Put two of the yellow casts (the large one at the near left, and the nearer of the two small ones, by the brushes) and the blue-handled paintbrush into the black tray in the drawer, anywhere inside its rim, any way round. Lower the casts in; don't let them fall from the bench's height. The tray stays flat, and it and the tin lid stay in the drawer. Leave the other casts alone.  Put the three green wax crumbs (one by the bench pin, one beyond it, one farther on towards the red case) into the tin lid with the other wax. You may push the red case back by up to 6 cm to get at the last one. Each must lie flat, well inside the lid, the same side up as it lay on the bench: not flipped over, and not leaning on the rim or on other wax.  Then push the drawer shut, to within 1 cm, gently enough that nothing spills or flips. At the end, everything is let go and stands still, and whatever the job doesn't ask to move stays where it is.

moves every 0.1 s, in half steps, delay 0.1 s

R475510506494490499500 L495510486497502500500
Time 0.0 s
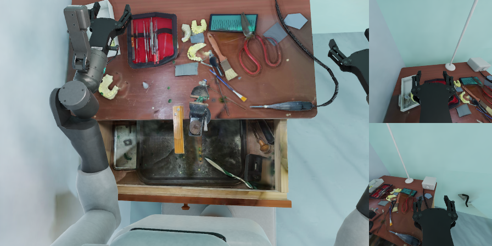C577 R562687328475527593597503525072e559709201 L427686358515526595599500484072e412712227

R450518513489480495500 L489520474496502501500
R429526518485472493500 L479532461492502503500
R421530519484470492500 L478540452490504503500
R417534522484468492500 L476542449487504502500
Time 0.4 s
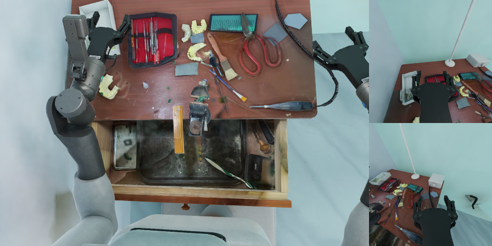C577 R551691330463535586592502539072e565707205 L425690352517530594598500482072e410712222

R415534521484466492500 L475542447488504504500
R416534520485468489500 L475542447490504503500e463494445
R417534517484468487500 L475544447490504503500
R414536517485466486500 L473542448489504505500
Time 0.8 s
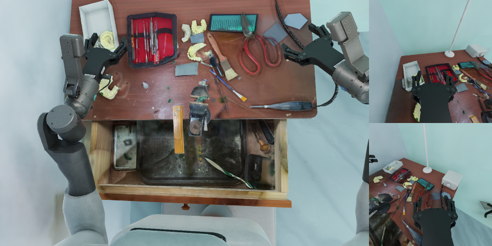C577 R533698334447547571581502559072e573702217 L421699342520538590598499478072e404711211

R414536517488468486500 L476540446488504504500
R414536514488468486500 L476542446488504504500
R414536514487468485500 L476544446488504504500
R414538514488468484500 L475542447490506503500
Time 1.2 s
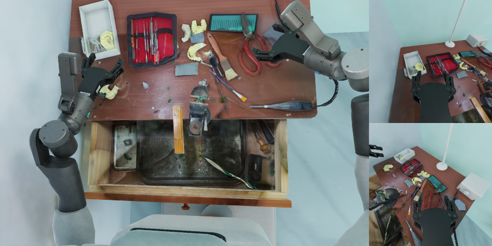C577 R515706337437558552565502576072e576696232 L416707331522545586597500475072e399709201

R410538512488466484500 L475540447490506503500
R409538510490466483500 L473542448489504505500
R412538511493468483500 L476542446489504505500
R410540508493468483500 L476542446488504504500
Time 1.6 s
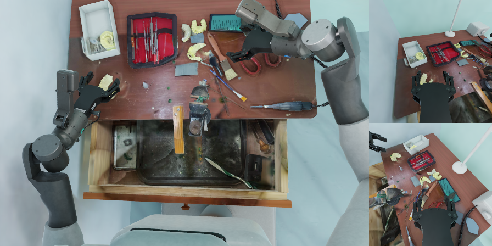C577 R497714339435569532545501590072e571689249 L411715320525552582596500471072e395704190

R410542508492468481500e451452579 L477542447490504503500
R419538506494472482500e452452571 L480534455492504503500e479468456
R430536505497476482500 L482530461492504503500e480470465
R461522501499486491500 L488518479495502503500
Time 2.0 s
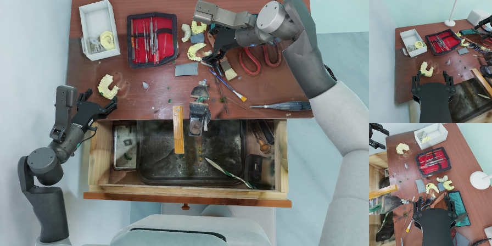C577 R479722339439578515524501597072e562682263 L408723310526558577595499468072e392699181

R490506500 L494508492
R504502502
hold
hold
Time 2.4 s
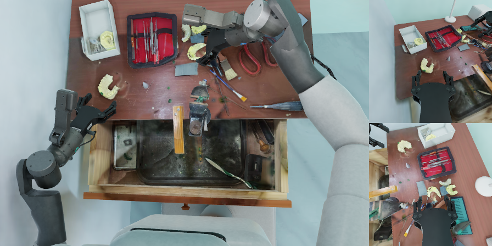C577 R476723339440579512520501598072e557680266 L407724309526559576595499468072e390698180

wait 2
R486518505498490501500 L498514531506506498500
R473538510500480503500 L495528562512512496500
R470554509498484501500 L497546561509510496500
R477562506500490500500 L500556549507506495500
R487550502e481496508 L504550527
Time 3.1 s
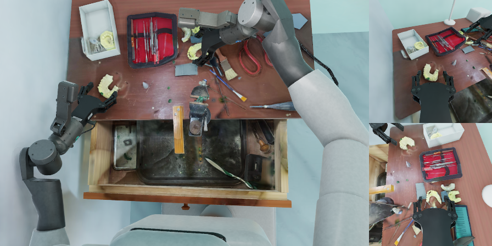C577 R471731341438578506509500600072e552679269 L406731319532553579593500462072e388699186

R496538501e493494505 L504538512
R501520502499500498468 L503520505500502500476
R500508500499500498468 L504506502500502500476
R499502498500500500479 L503500500500500500485
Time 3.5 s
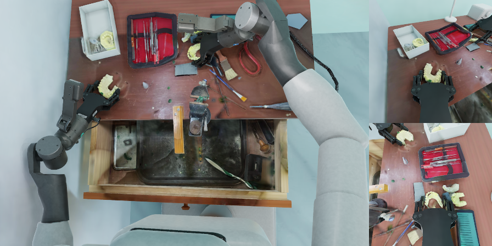C577 R470737341438578504508501600054e550678269 L406737321533552579592500461060e388701189

R502504499500500500495 L503500500500500500492
L503500500500500500493
L503500500500500500493
R503486500499500498506 L504486499
R504470499 L506474498
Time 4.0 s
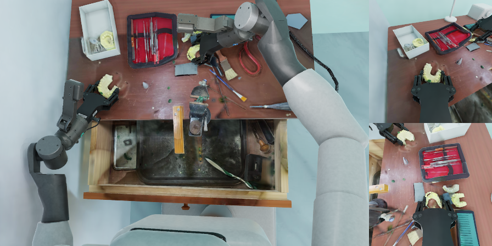C577 R470737341438578504508501600045e550678269 L406737321533552578592500461057e388701188

R510454497502500506500 L508462497506500498490
R514446495502500513500 L511460495511500495490
R509466496501500509500 L507478495508500497490
R500486497e514494500 L502494496
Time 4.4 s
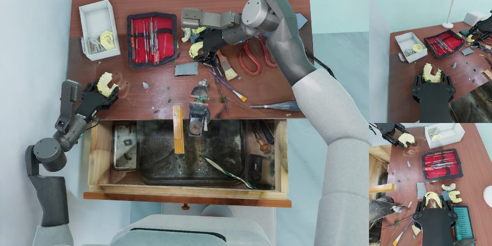C577 R472729340435576505508501600045e554677269 L408731321534549580592500461057e389701187

R496496498
hold
R498496501
R498496501
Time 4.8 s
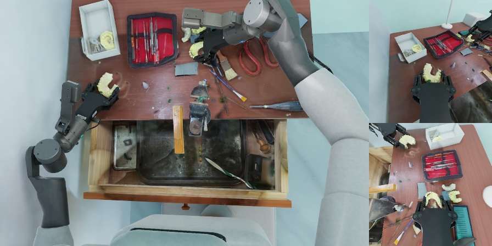C577 R472729340434575504508501600045e556677268 L409730320534548581592500461057e389700186

R498496501
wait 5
R530500486501508502500 L505498479500502500490
R556498472500514503500 L512496457497506500490
R574500445500520503500 L521498433496510501490
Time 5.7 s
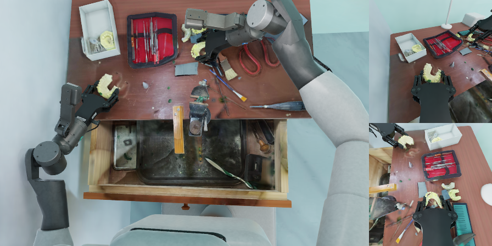C577 R476728339434575507512501599045e560678265 L409730318535548580592500460057e389699183

R571496428501522504500 L525498421496510501490
R559496407500522503500 L526502415494510502490
R544494400501524502500 L526502415494512502490
R526494391501522502500 L528508414492512503490
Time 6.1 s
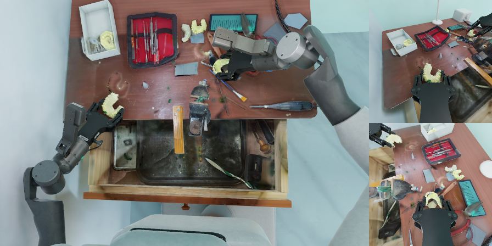C577 R490727324435574519529501596045e578685247 L414729302541551576588500453057e390692171

R515498386500520503500 L529514416491510504490
R504504384500520503500 L532522421491510504490
R500510385500522503500 L536530426491510504490
R493522387501520504500 L538546443489506505490
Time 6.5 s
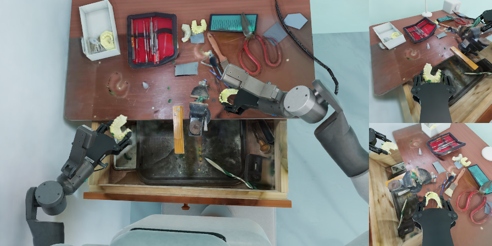C577 R493727303439573531545500589045e586690224 L420732286544556570584501446057e392683161

R493532390502520506500 L538558461489504505490
R496558405501522509500 L541568481488502504490
R501580421501522509500 L540578494488500504490
R501604453500520507500 L541578513489498505490
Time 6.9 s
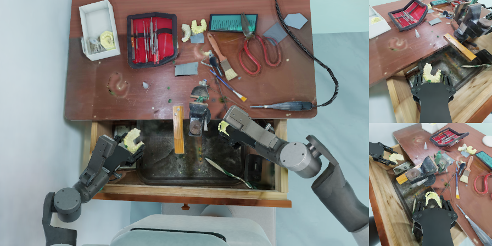C577 R492735285441568543559499581045e586692199 L427744280542563565583501445057e394682159

R498612480499516506500 L538576522489496505490
R491614509494514499500 L538572529491494504490
R484610526494512495500 L535574532490494503490
R478596542494510495500 L532572528490494503490
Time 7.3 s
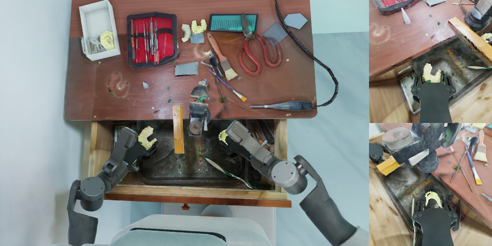C577 R491756283445567550568501574045e579695191 L433760284537570562585501448056e396691166

R477592541490508493500 L525568524492496503490
R485564530493504493500 L518550514494498502490
R492540516497502495500 L507532507
R497528507 L504522502
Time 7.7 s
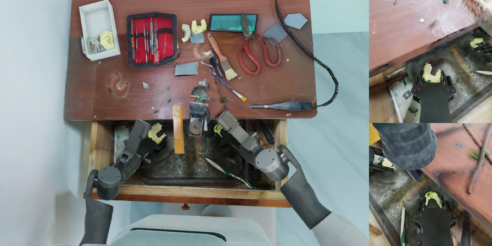C577 R487772291450571549571501570045e570704197 L437771288534573559587500451056e400698173

R497522500 L503518500
R499514498499500498514 L503510500498500501514
R499506498499500498513 L503504500498500501513
R499502498499500498509 L503502498499500498509
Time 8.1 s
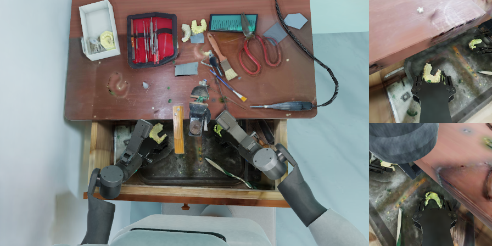C577 R487775291451572549572501570052e568705198 L437774289533574559587500451063e400699174

L503502498
hold
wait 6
Le530506494
Le559512490
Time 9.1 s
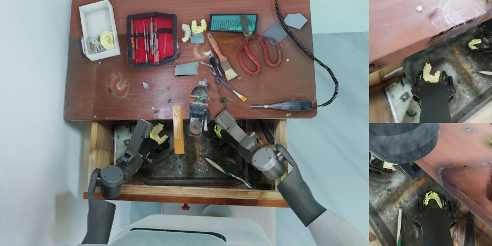C577 R487775291452573549572501570057e568705198 L437774288534574559587500450068e401699174

L498500504e571512489
hold
hold
hold
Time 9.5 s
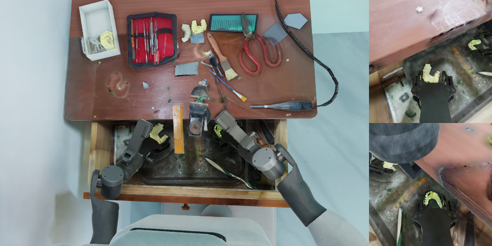C577 R487775291452573549572501570057e568705198 L438774289534573559587499451068e409701173

hold
hold
hold
hold
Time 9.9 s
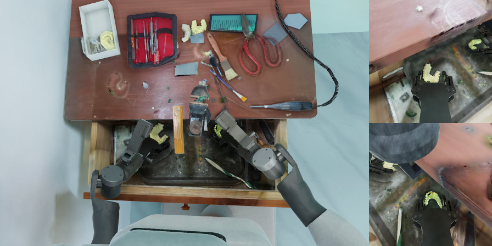C577 R487775291452573549572501570057e568705198 L437774288534574559587499451068e411701173

hold
hold
hold
hold
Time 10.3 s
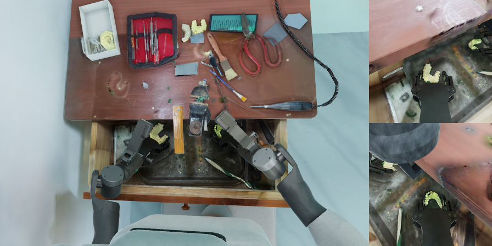C577 R487775291452573549572501570057e568704197 L437774288534574559587499451068e411701172

R505472489505500507500 L501474492503502500500
R509444479510502510500 L502450486504506499500
R524426461514502512500 L507428475505512497500
R529416450516502516500 L509418471507516495500
R535414456512502514461 L511412475507518495460
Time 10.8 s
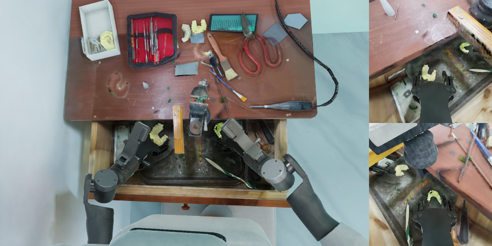C577 R489763286446564555572501569057e574699190 L439763285539571559584500445068e408698169

R536410465510502510461 L515412480508520494460
R533404494505502504474 L517412496509522496464
R526404513500500500492 L517412510508522497483e451498520
R521410551497498495500 L519422538505520497493
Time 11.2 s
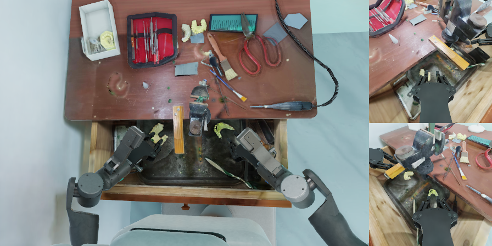C577 R496744281444559558573502568020e583689184 L443745283550566556575499433023e401694167

R518426571493496490500e491538563 L520432557504520499500
R512440600494496487500e480556600 L523450577504516502500
R506458609491496487500 L524470586500514503500
R503474601492496489500 L523484581498510504500
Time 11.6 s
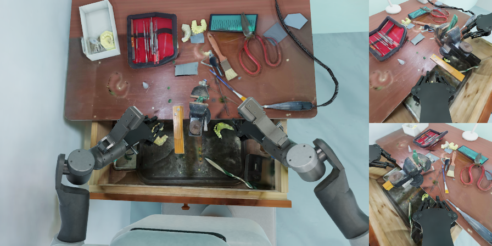C577 R499733295448568552571501570019e583694197 L447734294557565549566499425019e392700183

R500486590491496491500 L518492573497506507500
R499494550495496496500 L512498541
R499496520 L505498514
hold
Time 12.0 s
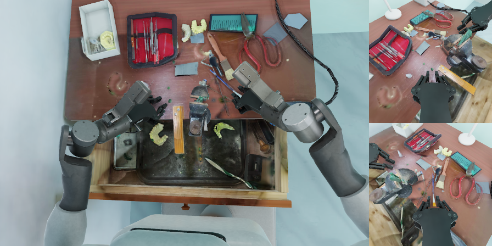C577 R499730309450572548570501572019e580698216 L450732306557567547563500422019e389705201

hold
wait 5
R490514514497500495500 L513510511498500501500
R479526529493500493500 L527520520496500505500
R479526529497500495500 L526520519
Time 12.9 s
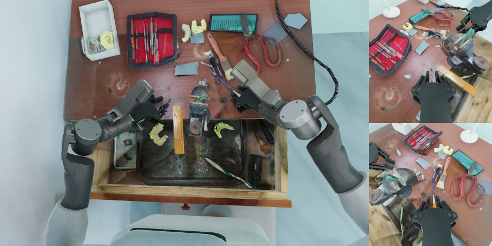C577 R498732311451574546569501572019e579698218 L451735306556569545563500422019e389705202

R487526519498500497500 L518516512
R494522509 L507516507
R498514504 L503512505
R498508501e511492505 L501508502
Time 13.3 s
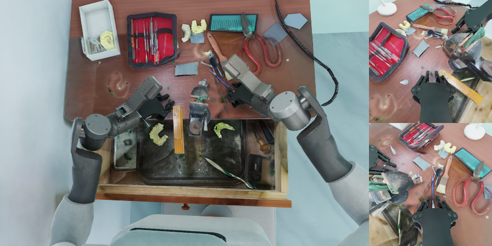C577 R496737314452576544569501572019e576699223 L454738308556570545563500422019e391707205

R498508501e512490506 L500508500
R503504500502500499481 L500506500500500500489
R503502500502502499481 L499506498498500501489
R502502499500500500492 L497506500498500501494
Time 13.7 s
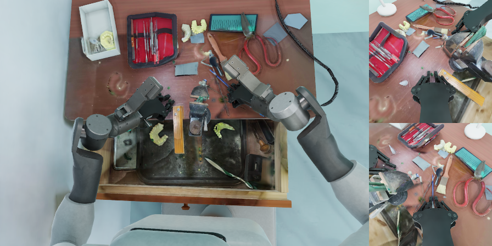C577 R496738314453576545569501572007e577698224 L454739309556570545562500422012e392707205

R500500500500500500495 L498504501
R500500500500500500495 L498504501
R500500500500500500495 L497504500
R521496481 L497492500
R541490461 L497480500
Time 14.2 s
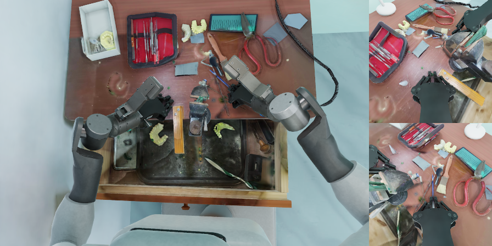C577 R496738314452576544569501572006e578698223 L454739309556570544562500422009e391707205

R539468465 L493464493502500499500
R523446477 L489452488505500497500
R509458491 L493470490
R504484499e511490505 L500488497
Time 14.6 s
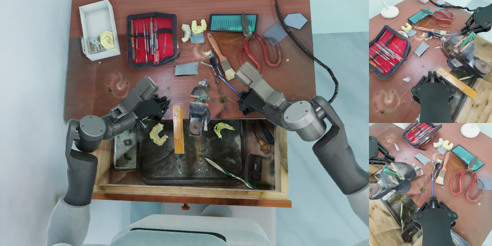C577 R503732308453576544569501572006e583694218 L452734307556570545563500422009e390706204

Re508492504 L503494500
L503494500
L503494500
L503494500
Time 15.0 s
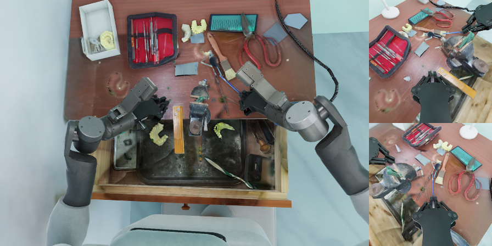C577 R503731307452576544569501572006e585693218 L452733307556570545563500422009e390706204

L503494500
L501496502
L500496500
hold
hold
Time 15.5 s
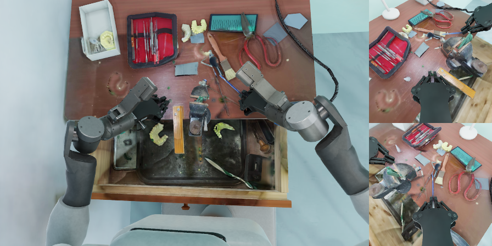C577 R503731308452576544569501572006e585693218 L452732307556569545563500422009e390705204

hold
hold
R500498466503492505495 L483500476502498499500
R500498431509484509495 L465500454500494497500
R505510401507480510495 L444510434498490501500
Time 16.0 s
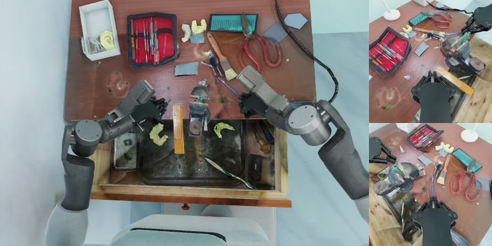C577 R503730304448573545566501575006e588690214 L450732304557568546563500423009e389704199

R506516388507480510495 L434516424498488501500
R509538388500484503495 L434534424493486505500
R510556393494488495495 L433552430490484510500
R502578420488498484495 L439568445486482515500
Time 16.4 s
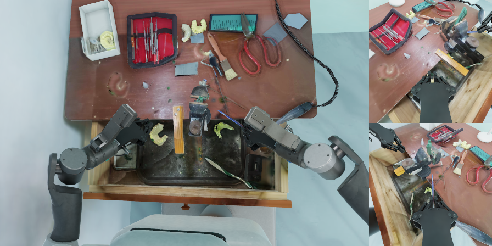C577 R503734282440569540556501583006e597677199 L438736290551570550570500428009e390698180

R496594442484506477495 L443582457482480516500
R469590460481512479495 L448588468479478515500
R453584475482514481495 L449592473479478515500
R424566483494504495495 L453588475481478511500
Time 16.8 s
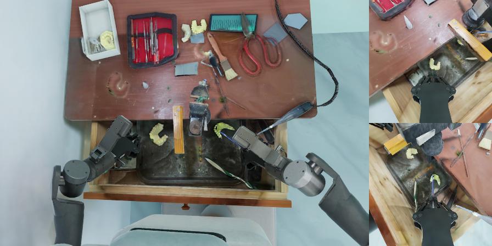C577 R502753272454582534560500580006e592684197 L425752283535581547580501439009e393694173

R411556485501496504495 L451588476483476510500
R432574487504490509495 L453588479483478510500
R454590494508484511495 L457586481483480507500
R485580493503488505495 L473560490488486504500
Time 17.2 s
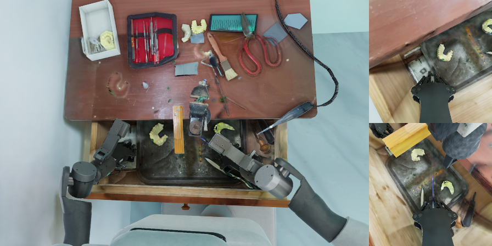C577 R486766270449579535557501582006e582696199 L415770278521589541588501453009e397697173

R497552495500494503495 L487540495494490502500
R500528500 L494524499497494502500
R502520499 L497518500
R499510498500498500514 L498510501498500501505
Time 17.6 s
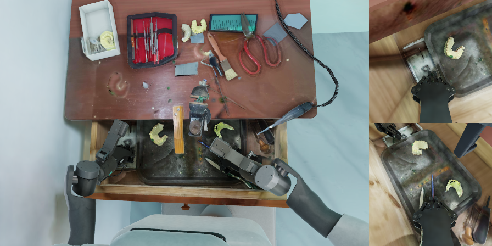C577 R485775269446577533553501585006e581697201 L412777277517591538591500458009e399699174

R499506498500498500509 L500504500500500500505
R500502500500500500506
hold
hold
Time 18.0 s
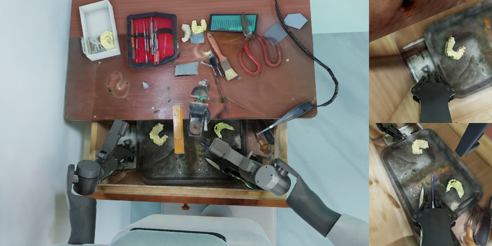C577 R485776269445577533553501585014e581697201 L412778278517591538591500458012e400699175

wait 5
R499480496499490498500
R499458488498480497500
R496450488500472493500
R496458483497466490500
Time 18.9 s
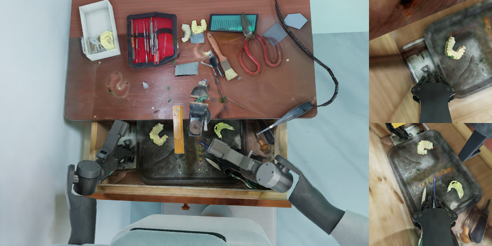C577 R485771267445579526544502590014e583695204 L412778277517591538591500459012e400699175

R495462486496466488500
R499462491498468487500
R498460494500468486500
R501460494498468484500
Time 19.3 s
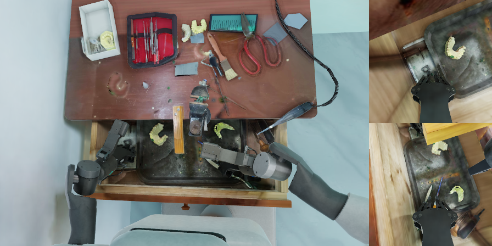C577 R485764263448585510522502597014e586692216 L412778277517591538591500459012e400699175

R500458497500468483500
R501456502502470482500
R502454503502470482500
R505452507502468482500
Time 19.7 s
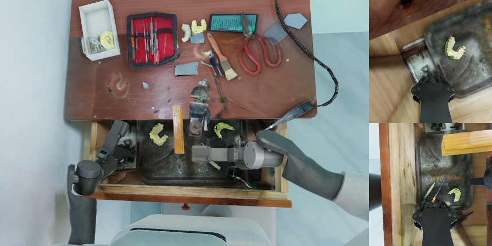C577 R486756262459591499501502600014e585688231 L412778277517591538591500459012e400699175

R514452512504468482500
R522450517507468483500
R537444525508468484530
R550440533510468486530
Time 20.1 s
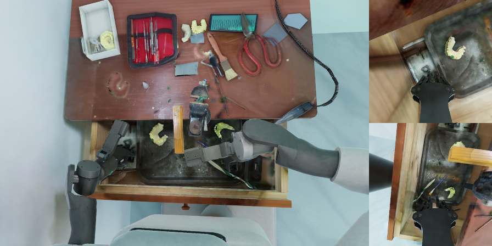C577 R490746264472596493478501597019e585679246 L412778277517591538591500459012e400699175

R572444547509472491519
R583446551508476497500
R591454556504484502500e559420466
R592462557503488508500e554426455
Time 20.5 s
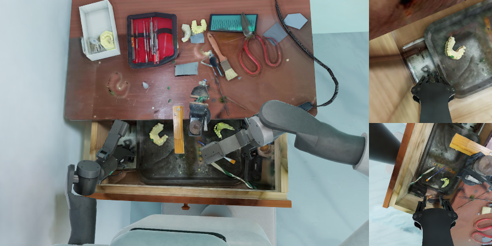C577 R504735272477597492458498591043e592665247 L412778277517591538591500459012e400699175

R600472562503494510500
R599476557499498513500
R600480559496500515500
R600482559497502517500
